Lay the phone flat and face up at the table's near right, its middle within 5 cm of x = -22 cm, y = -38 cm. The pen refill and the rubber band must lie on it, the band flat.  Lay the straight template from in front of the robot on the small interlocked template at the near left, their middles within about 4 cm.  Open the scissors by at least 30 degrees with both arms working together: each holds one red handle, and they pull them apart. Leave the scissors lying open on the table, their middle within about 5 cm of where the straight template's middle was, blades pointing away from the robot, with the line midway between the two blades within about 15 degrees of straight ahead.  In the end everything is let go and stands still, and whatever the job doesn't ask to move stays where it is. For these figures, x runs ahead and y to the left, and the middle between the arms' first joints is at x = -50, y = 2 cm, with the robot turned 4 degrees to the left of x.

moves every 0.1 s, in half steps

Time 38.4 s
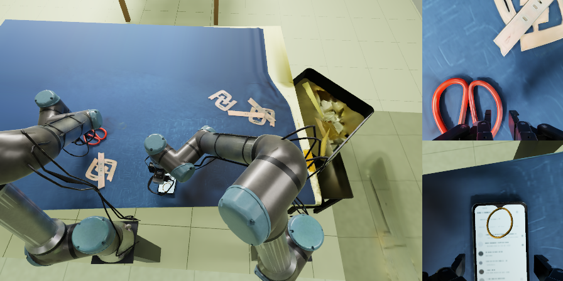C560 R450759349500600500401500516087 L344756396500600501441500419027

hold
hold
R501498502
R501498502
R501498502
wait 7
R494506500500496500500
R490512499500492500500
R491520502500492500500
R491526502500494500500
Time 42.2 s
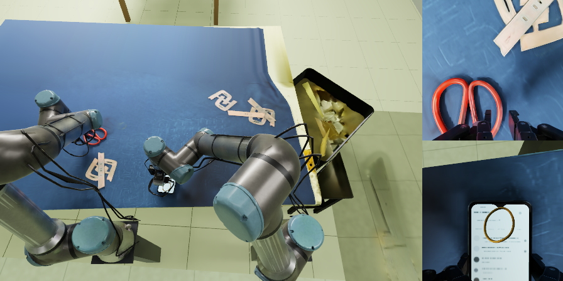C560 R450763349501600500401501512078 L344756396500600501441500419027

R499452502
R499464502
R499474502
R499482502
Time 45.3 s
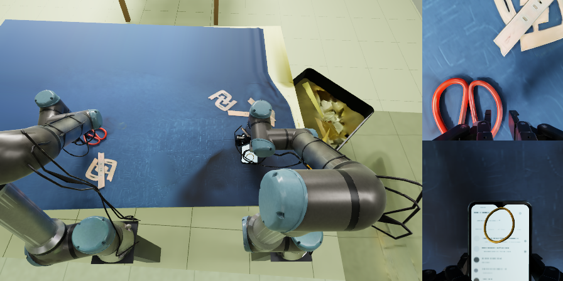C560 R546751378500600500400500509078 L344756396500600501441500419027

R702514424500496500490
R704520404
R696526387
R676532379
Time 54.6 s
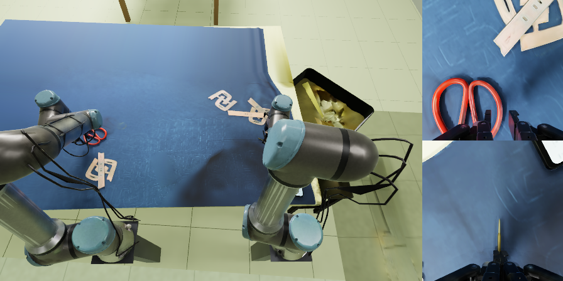C560 R568763395501600500447500415003 L344756396500600501441500419027

R502494501
R502494501
R502496501
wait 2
R500490500
R499482502
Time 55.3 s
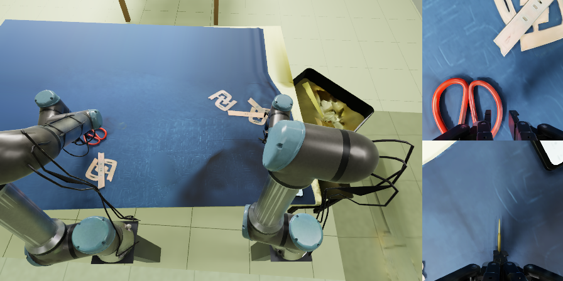C560 R568762395501600500447501415003 L344756396500600501441500419027

R499470502
R499460502
R499458502
R499458502
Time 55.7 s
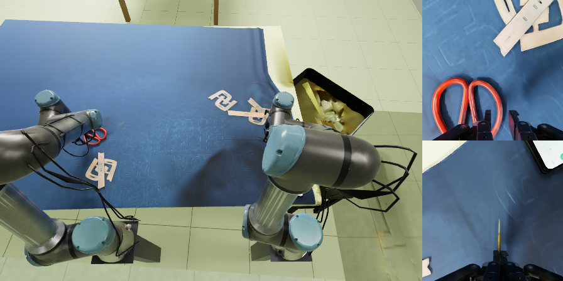C560 R568758395501600500447501415003 L344756396500600501441500419027

R499470502
R500480500
R500488500
R500494500
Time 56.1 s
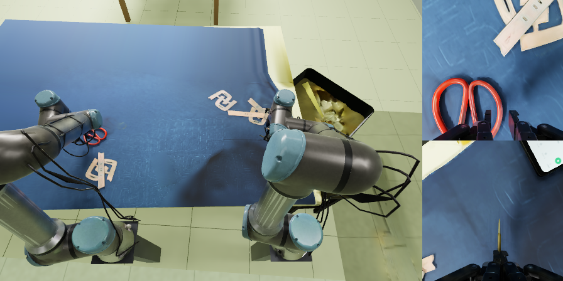C560 R568755395501600500447501415003 L344756396500600501441500419027

hold
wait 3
R519496483500508500497
R564490435500532500497
R615488366499564502497
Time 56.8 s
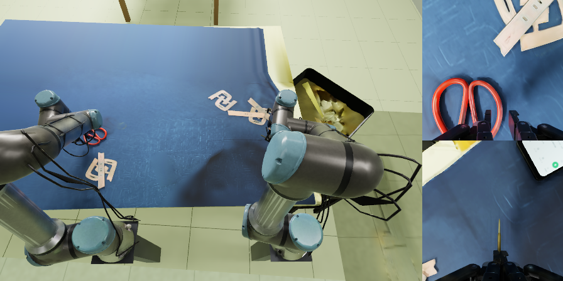C560 R571754393501600501443501418003 L344756396500600501441500419027

R646492298498596501497
R621496322499584502497
R610510296500594500497
R581524303500594500497
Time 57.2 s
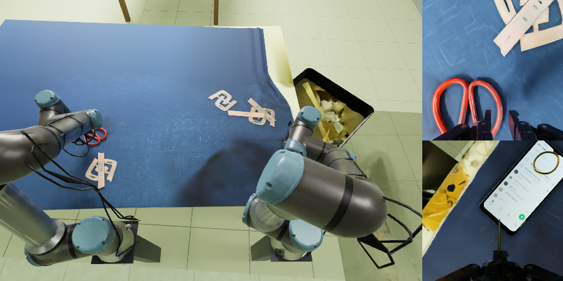C560 R587753371500600500417500444003 L344756396500600501441500419027

R557530327500582500497
R533526374498560499497
R516520421498538499497
R506512458498520499497
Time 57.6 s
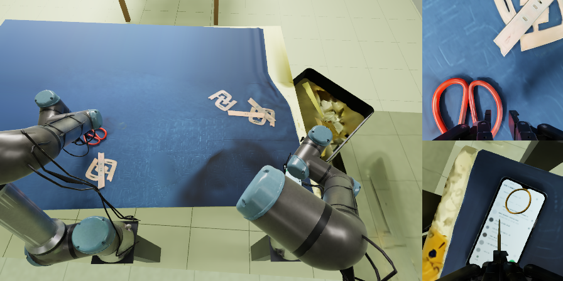C560 R592756354501600500405501468003 L344756396500600501441500419027

R502508478500510500497
R501504488
R500504494
hold
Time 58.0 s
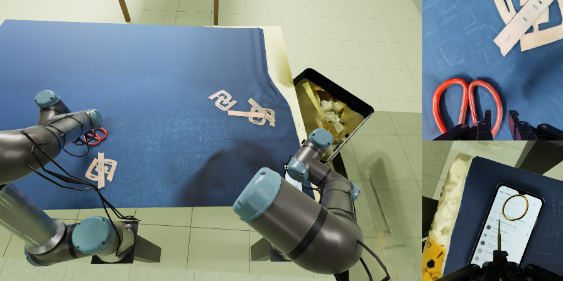C560 R593756352501600500404501472003 L344756396500600501441500419027

hold
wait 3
R499508502
R499516502
R500518500
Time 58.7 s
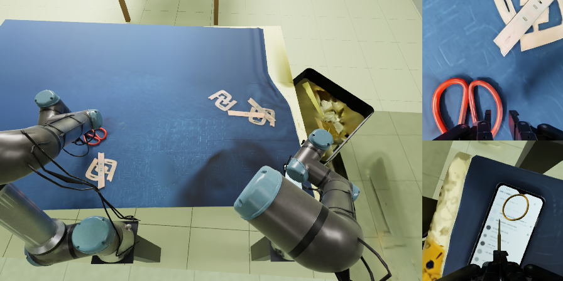C560 R593757352501600500404501472003 L344756396500600501441500419027

R500522500
R500522500
R500520500
R500516500
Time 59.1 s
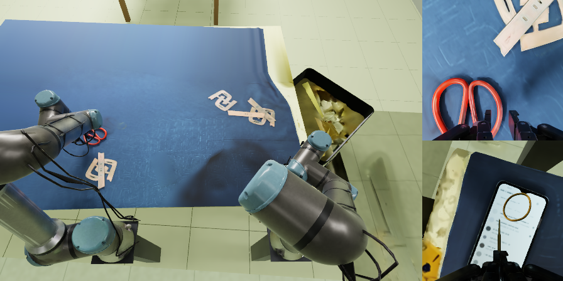C560 R593760352501600500404501472003 L344756396500600501441500419027

R500510500500500500514
R500506500500500500514
R500502500500500500514
R501500498500500500514
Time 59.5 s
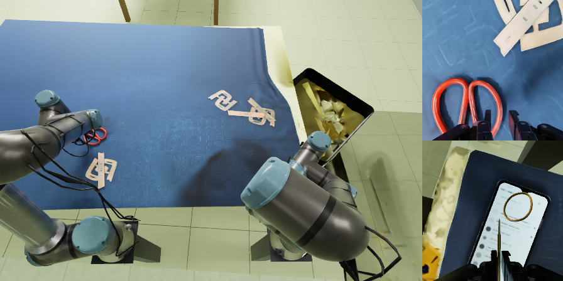C560 R593761352501600500404501472009 L344756396500600501441500419027

R501488498500500500508
R501476498
R500464500498500499509
R500454500500500500509
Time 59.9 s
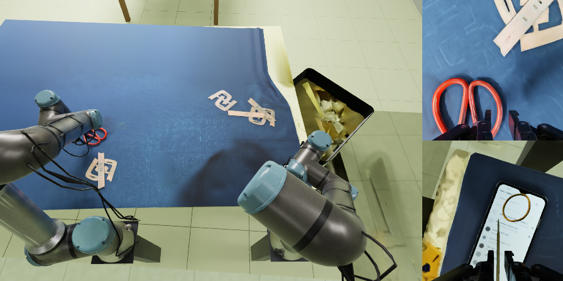C560 R593759352500600500404500472017 L344756396500600501441500419027

R500462500500500500509
R500472500500500500509
R500484500
R502490501
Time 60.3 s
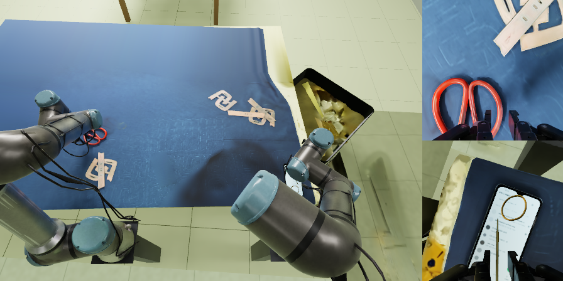C560 R593755352500600500404500472026 L344756396500600501441500419027

R501494502
hold
hold
hold
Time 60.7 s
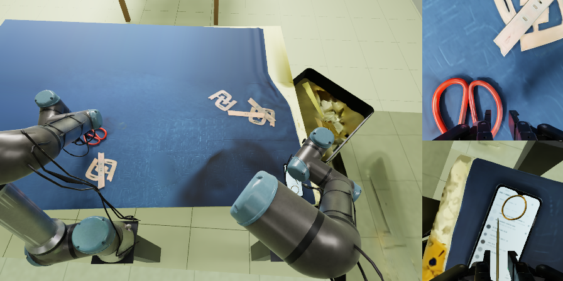C560 R593754352500600500404500472026 L344756396500600501441500419027

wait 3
L501508498
L499514498500498500500
L499522498
L499528498
L499528498
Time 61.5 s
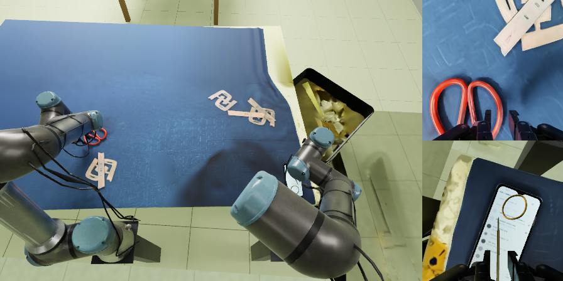C560 R593754352500600500404500472026 L344758396500600501441500419027

L499528498
L499524498
L501522498
L501516498
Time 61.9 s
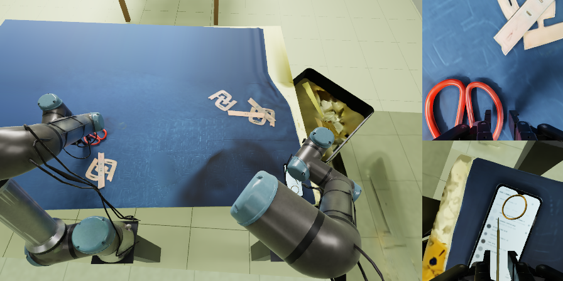C560 R593754352500600500404500472026 L344761396500600501441500419027

L500514500
L500510500498498499474
L500506500498498499474
L500504500500500500474
